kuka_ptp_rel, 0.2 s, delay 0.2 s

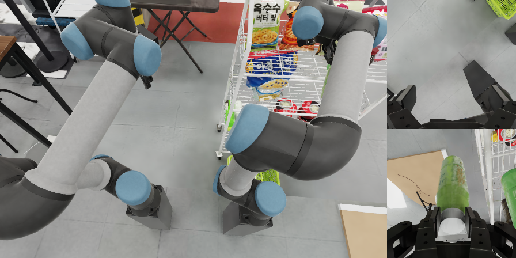R joints -201 -92 84 -85 -129 -97, 444 -448 169, -19 -60 -77, 96 -27 -2, 30. L joints -205 -115 97 -73 -91 18, 326 244 140, 1 -3 -100, -67 -74 1, 85. Camera -190 17 701, 50 3 -86, 8 -100 0

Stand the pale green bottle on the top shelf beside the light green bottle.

R: PTP_REL {A1 -0.07, A2 -0.01, A3 -0.12, A4 0.06, A5 0.14, A6 -0.18}
R: GRIP(0.0)
L: GRIP(85.0)
